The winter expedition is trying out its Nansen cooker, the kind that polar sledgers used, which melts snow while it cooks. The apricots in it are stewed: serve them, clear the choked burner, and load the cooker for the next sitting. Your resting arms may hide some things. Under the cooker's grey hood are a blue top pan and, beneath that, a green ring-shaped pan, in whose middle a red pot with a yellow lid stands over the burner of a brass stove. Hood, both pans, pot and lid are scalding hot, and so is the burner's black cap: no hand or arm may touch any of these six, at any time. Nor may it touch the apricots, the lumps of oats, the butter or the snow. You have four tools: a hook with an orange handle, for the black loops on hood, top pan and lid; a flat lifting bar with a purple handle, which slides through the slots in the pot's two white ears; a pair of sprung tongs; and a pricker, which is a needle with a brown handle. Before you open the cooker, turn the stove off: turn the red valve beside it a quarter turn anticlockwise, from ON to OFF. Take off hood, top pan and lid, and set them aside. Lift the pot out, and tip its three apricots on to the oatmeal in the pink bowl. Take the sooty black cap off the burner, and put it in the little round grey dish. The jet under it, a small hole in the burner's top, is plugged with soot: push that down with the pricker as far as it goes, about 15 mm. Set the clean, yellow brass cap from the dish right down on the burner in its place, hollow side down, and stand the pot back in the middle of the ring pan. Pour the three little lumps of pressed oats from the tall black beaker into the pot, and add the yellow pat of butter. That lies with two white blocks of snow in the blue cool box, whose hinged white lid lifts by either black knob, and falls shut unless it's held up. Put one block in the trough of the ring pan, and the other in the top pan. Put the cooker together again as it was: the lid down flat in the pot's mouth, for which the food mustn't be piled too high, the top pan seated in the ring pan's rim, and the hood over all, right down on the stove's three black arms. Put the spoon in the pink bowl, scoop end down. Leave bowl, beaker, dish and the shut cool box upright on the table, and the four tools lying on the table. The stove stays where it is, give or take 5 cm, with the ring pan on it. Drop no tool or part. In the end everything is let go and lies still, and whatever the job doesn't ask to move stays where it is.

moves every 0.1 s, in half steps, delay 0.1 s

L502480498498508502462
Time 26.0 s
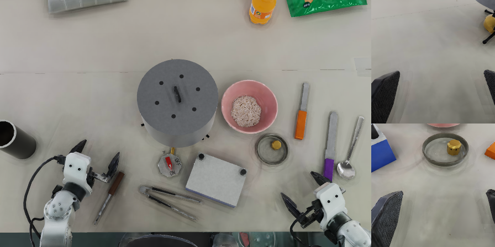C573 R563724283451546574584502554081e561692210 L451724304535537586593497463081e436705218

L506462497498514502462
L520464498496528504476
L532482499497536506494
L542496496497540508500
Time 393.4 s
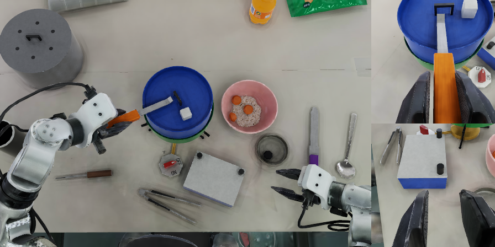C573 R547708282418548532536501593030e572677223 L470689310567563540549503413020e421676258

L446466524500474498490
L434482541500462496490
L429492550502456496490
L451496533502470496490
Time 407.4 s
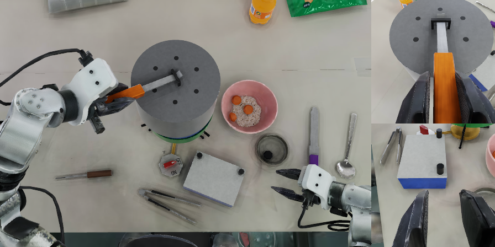C573 R547708282418548532536501593030e572677223 L476662313568562539549501413020e426652264

L502512500
L502512500
L502512500
L502512498
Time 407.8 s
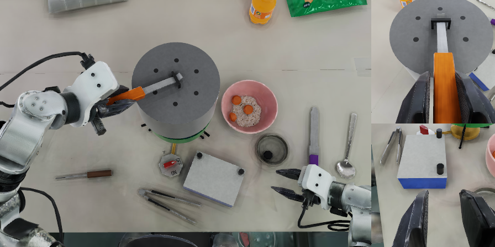C573 R547708282418548532536501593030e572677223 L476665313568562539549501413020e425654264

L502512498
L502512498
L504512498
L504512500
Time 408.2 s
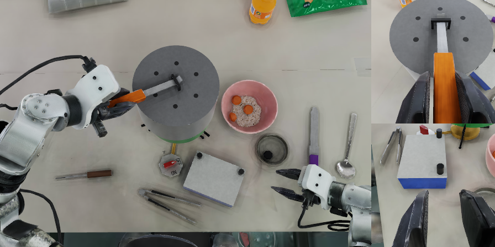C573 R547708282418548532536501593030e572677223 L476668313568563539549501413020e424655263

L502510500
L502506500
L502504498
L502504498
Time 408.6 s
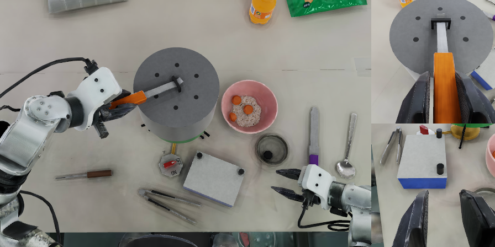C573 R547708282418548532536501593030e572677223 L476670313568562539549501413020e423656263

L502508498
L502510500
L502512500
L502512500
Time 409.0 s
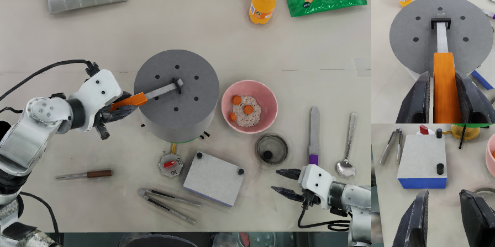C573 R547708282418548532536501593030e572677223 L476672313568563539549501413020e423657262

L500510498
L502510498
L502510498502502500490
L502510498
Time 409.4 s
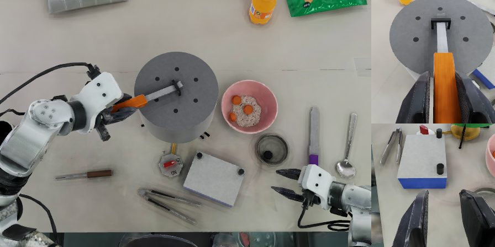C573 R547708282418548532536501593030e572677223 L476675313568563539549501413020e422658262

L502510500
L502512500
L502510500
L502510500
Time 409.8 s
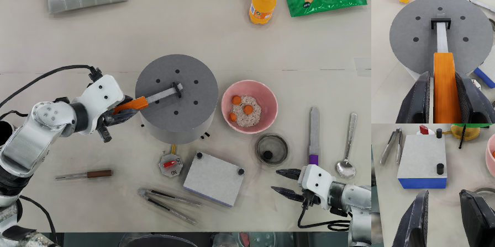C573 R547708282418548532536501593030e572677223 L476677313568563539549501413020e422659261

L502510500
L502510498
L502510498
L502510498
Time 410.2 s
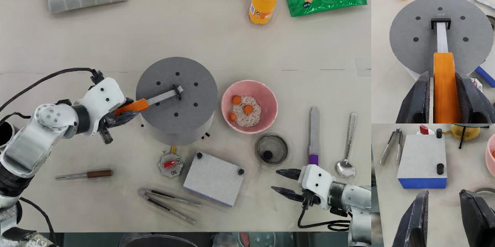C573 R547708282418548532536501593030e572677223 L476680313567563538549501413020e421660261

L502510500
L502508500
L504510500
L504514500
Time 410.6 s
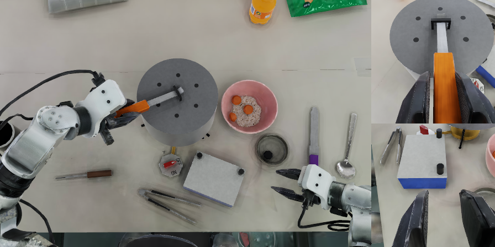C573 R547708282418548532536501593030e572677223 L476682313568562539548502412020e421661260

L502516500
L502512498
L500508498
L500506498
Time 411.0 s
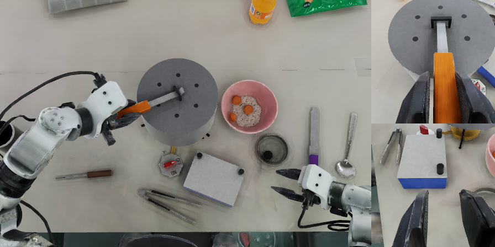C573 R547708282418548532536501593030e572677223 L477683313568562539548502412020e421662260

L500506498
L500506498
L500506498
L500504498
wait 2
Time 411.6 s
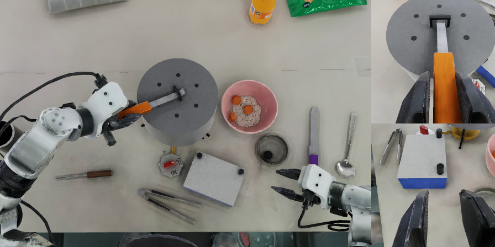C573 R547708282418548532536501593030e572677223 L477684313568562539548502412020e421662260

hold
L483500492
L466498486
L468492485
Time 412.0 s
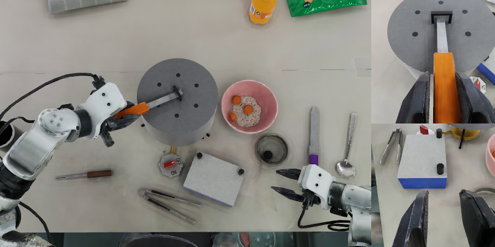C573 R547708282418548532536501593030e572677223 L475684312567563539549502413020e420662259

L481488488500502500490
L475468491502498498490
L461450492504494496490
L451464515509482487490
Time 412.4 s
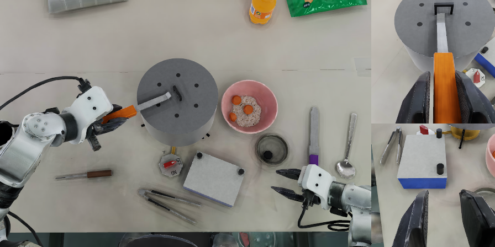C573 R547708282418548532536501593030e572677223 L469682310567563540550503413020e418659254

L450488542514472480490
L449514554516468478490
L451520553516468478490
L457520547514472482490
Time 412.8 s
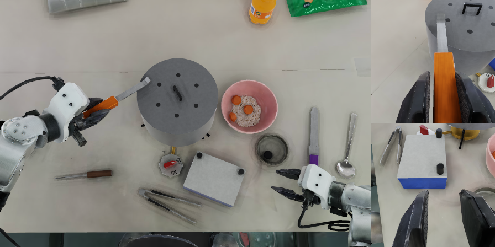C573 R547708282418548532536501593030e572677223 L460683316564555553563501422020e416658249

L458530541513474487490
L458542537513474491490
L455554535511472493490
L469534527510480495490
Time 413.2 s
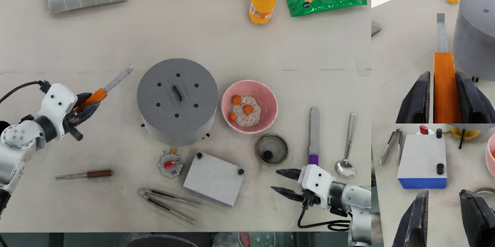C573 R547708282418548532536501593030e572677223 L453691322558547566575501434020e415661248

L474540517508482497490
L473556511508480501490
L473574507508478501490
L479548506508484501490e499540494
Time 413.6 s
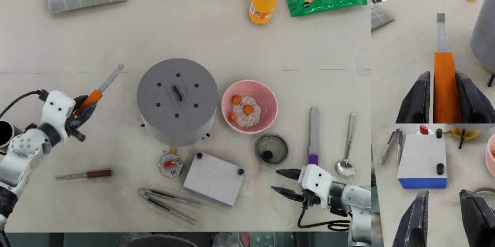C573 R547708282418548532536501593030e572677223 L449701325551544574583500443020e415667248

L484548498506486501490e501540490
L485552494506484501490
L489560491508484501490
L491544493506488503490
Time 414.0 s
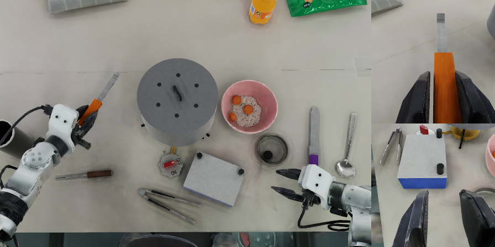C573 R547708282418548532536501593030e572677223 L447713323543542580588500452020e415675246

L493542491504494504490
L493542491502496502490
L495546490
L493538493500496502490
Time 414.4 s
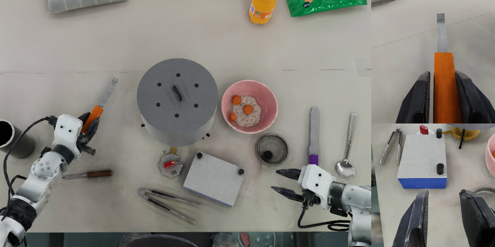C573 R547708282418548532536501593030e572677223 L446721322539540583590500457020e416681245

L495532492
L497526492
L497522494
L497522494
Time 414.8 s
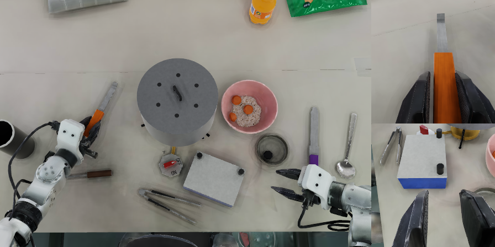C573 R547708282418548532536501593030e572677223 L446726322538540584591500459020e418685245

L497522494
L500520496
L500516496
L502510498
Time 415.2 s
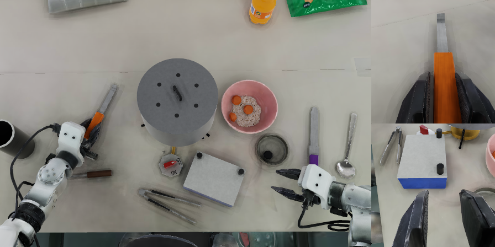C573 R547708282418548532536501593030e572677223 L445729321537540584592501460020e419687245

L502504498
L504502498500502502521
L504500498500502502521
L504502498500502502516
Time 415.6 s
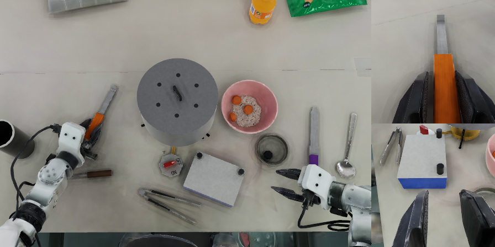C573 R547708282418548532536501593030e572677223 L445730321537540584592501460031e419687245

L506502495
L502502498
L502500498
hold
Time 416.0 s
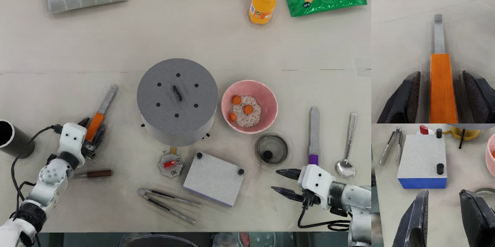C573 R547708282418548532536501593030e572677223 L446730321537540584591501459039e419687245

hold
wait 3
R515504506500512500500 L497480492
R528506513498522498500 L495460487
R545508521496536498500 L496444484
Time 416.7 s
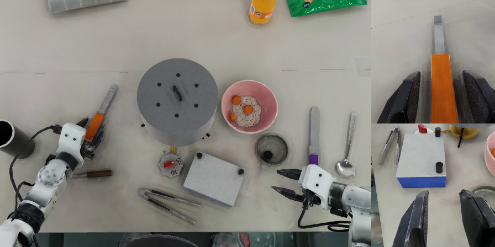C573 R548709283419548534539501592030e572677223 L445728320537541583591503458039e418685244

R551508527494542499500 L499440486
R557508528494546497500 L501460492
R560508530494546497500 L504482500
R559508528494546497500 L502496502
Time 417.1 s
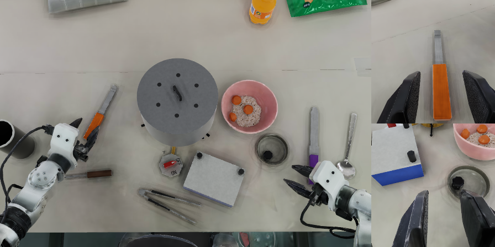C573 R556711287431552551561503579030e572676220 L444720318538541583590503458039e415677242

R559510528494546497500
R559510526494548497500
R559510526494548497500 L496500502
R557510526494546499500
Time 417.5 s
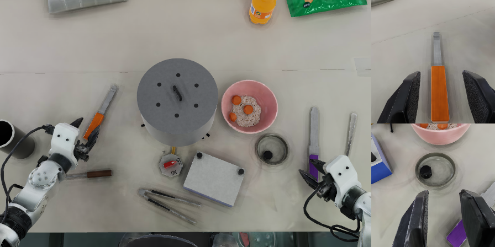C573 R567714291449556566581504559030e572676220 L445720318538540583591503458039e415677242

R557510526494544499500
R559510526494546499500
R561512522494548497500
R559512522494548497500
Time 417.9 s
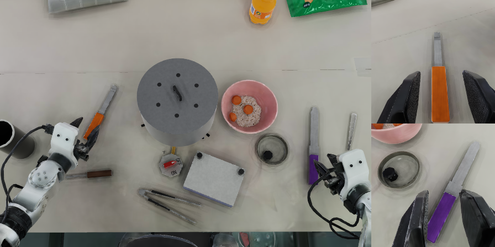C573 R577716296470559575594504534030e572676221 L444720318537540584591502458039e415677242

R559512522494546499500
R559512522492546499500
R558516520492546499500
R537516510492530499500
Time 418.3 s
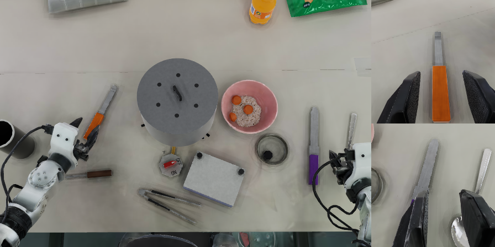C573 R587717301493562578600502507030e572678224 L444720318537540584591502459039e415678242

R533516505494526499500
R531512507494524499500
R529508511496524498500
R525508507496520498500
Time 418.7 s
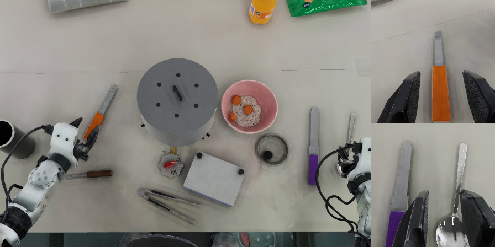C573 R593719302507564576599501490030e571680227 L444720318537540584591502459039e415678242

R521510504496516500500
R517508504496514500500
R515506504496514500500
R515506504496512498500
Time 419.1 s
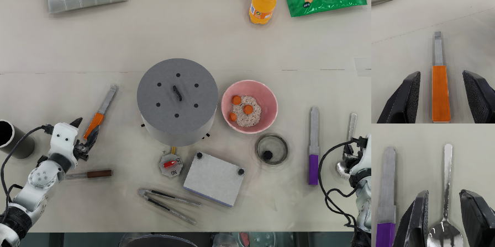C573 R597720304515565574598501479030e570680230 L444720318537540584591502459039e415678242

R515506506498512498500
R510506503498508498500
R504504502
hold
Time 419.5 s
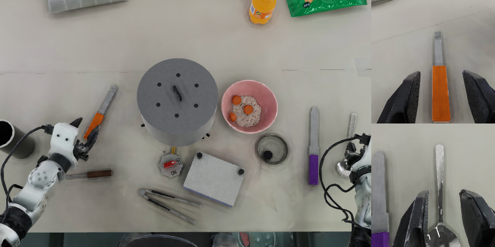C573 R599721304520566572596500473030e570681232 L444720318537540584591502459039e415678242

hold
hold
hold
hold
hold
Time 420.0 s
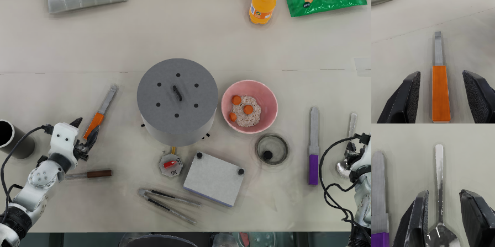C573 R599721304520566572596500473030e570681233 L444720318537540584591502459039e415678242

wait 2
R503518508
R504532516
R505534513
R507528509498502498500
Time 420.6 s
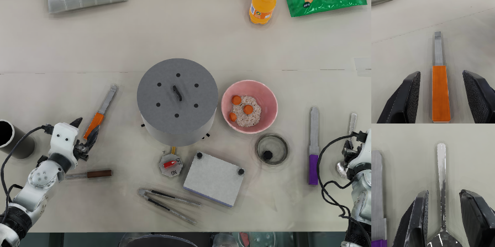C573 R599724306520566572596500472030e569682235 L444720318537540584591502459039e415678242

R505524508
R505522508
R504520504
R504518504
